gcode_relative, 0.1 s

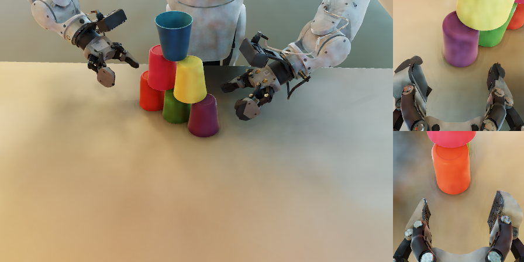R 216 -193 68, 47 74 -48, 85 -53 2, 87. L 324 72 70, 27 -84 -47, -95 -30 0, 85. Camera 959 -10 595, -71 0 -70, 0 100 1

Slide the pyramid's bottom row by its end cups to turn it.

T1 G91 G1 X-2.8 Y4.6 Z-2.2 A-0.1 B-0.2 C-4.2 S86.8
T2 G91 G1 X0.5 Y-0.6 Z-1.9 A0.2 B-0.1 C0.8 S84.5
